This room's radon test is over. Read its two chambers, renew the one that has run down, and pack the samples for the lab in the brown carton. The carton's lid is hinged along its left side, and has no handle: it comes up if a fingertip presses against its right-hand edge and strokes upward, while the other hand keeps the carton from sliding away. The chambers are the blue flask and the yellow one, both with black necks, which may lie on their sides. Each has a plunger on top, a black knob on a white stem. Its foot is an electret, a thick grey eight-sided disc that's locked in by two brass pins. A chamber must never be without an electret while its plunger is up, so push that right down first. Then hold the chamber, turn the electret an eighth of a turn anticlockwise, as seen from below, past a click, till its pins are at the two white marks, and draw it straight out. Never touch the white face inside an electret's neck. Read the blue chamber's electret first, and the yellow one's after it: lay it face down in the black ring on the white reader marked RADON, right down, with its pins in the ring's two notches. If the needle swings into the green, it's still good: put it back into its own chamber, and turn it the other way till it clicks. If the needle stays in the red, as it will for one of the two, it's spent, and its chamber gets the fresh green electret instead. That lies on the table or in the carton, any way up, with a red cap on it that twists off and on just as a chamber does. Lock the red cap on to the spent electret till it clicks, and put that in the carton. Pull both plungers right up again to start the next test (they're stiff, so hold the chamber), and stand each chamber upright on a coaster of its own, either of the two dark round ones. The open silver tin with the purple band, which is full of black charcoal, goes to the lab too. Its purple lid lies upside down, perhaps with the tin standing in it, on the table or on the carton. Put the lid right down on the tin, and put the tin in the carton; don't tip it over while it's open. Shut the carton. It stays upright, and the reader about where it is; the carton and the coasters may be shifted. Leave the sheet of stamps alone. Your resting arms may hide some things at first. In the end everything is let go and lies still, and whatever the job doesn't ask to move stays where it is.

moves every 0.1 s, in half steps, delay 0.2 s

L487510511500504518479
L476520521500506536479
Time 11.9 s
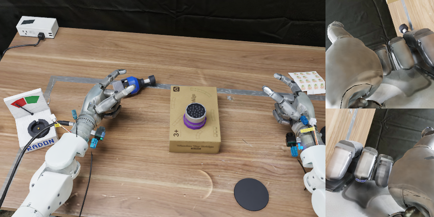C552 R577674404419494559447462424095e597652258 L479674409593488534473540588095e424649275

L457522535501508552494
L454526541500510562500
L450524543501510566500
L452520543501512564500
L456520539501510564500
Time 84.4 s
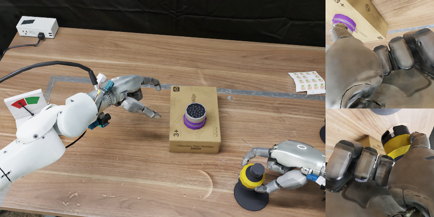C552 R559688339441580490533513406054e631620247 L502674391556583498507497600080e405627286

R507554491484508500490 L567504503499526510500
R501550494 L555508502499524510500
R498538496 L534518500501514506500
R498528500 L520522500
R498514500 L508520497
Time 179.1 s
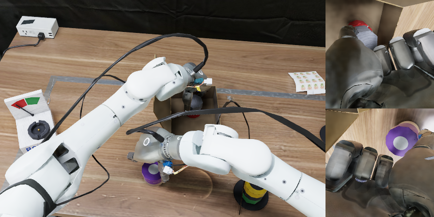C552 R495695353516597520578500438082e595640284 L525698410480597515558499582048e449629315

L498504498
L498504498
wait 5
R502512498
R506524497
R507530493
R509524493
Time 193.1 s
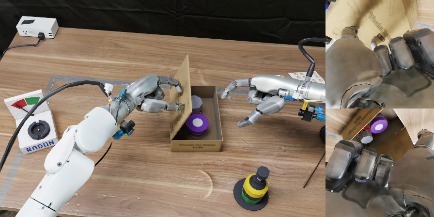C552 R548665376439576479533500406080e617628275 L517668389579561505494500600040e427652271

L560532500500512518500
L550528499499508514500
L546536499499508514500
L544552499500510518500
L532536497499508512500
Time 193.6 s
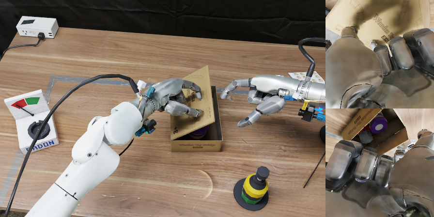C552 R548665376439576479533500406080e617628275 L528675389570571500501500600040e431651279

L524532498501508510500
L522542502501508514500
L522548498499508514500
L518540498501508512500
L510530499501506508500
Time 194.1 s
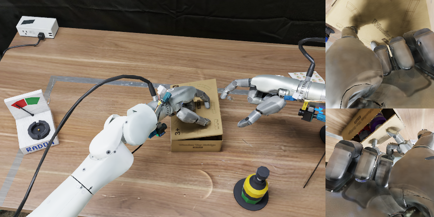C552 R548665376439576479533500406080e617628275 L534686389561579496507500600040e435650284

L506524499
L506512499
L504508498
L502494496
L502478496
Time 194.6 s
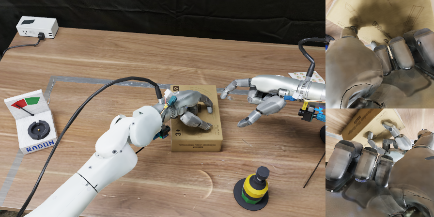C552 R548665376439576479533500406080e617628275 L535690389559581495509499600040e435649286

L486450499e477488508
L470430503e465482510
L444420508
L432420505
L438446506
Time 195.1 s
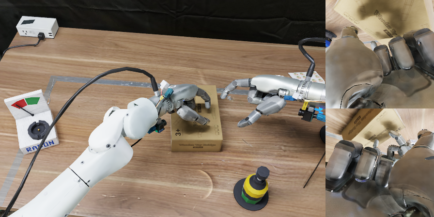C552 R548665376439576479533500406080e617628275 L530678388558581494510501599040e431647287

L456472505
L472488499
L478490498
L484490498
L486492497
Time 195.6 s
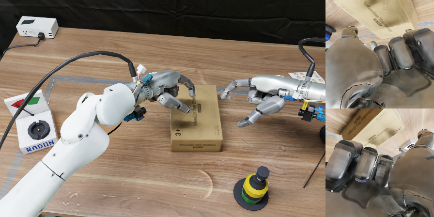C552 R548665376439576479533500406080e617628275 L519670389558581495509500600040e423644286

L488494499
L486494499
L488492499
L490494499
L496498498
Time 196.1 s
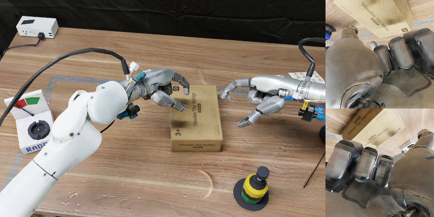C552 R548665376439576479533500406080e617628275 L516668389558581495509500600040e421643285

hold
hold
hold
hold
hold
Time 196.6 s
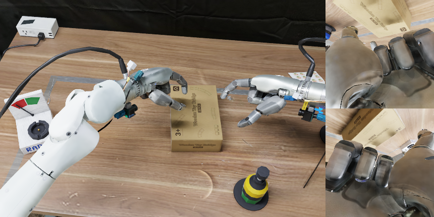C552 R548665376439576479533500406080e617628275 L515668389558581495509500600040e420643285

hold
hold
hold
hold
hold
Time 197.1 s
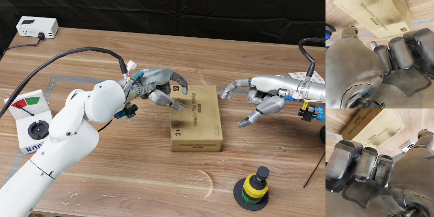C552 R548665376439576479533500406080e617628275 L515668389558581494510500600040e420643285

hold
hold
hold
hold
hold
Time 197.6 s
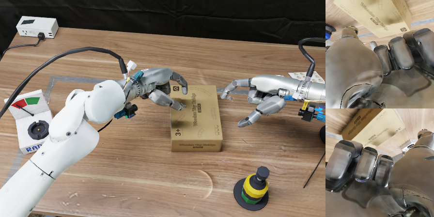C552 R548665376439576479533500406080e617628275 L515668389558581494510500600040e420643285

done
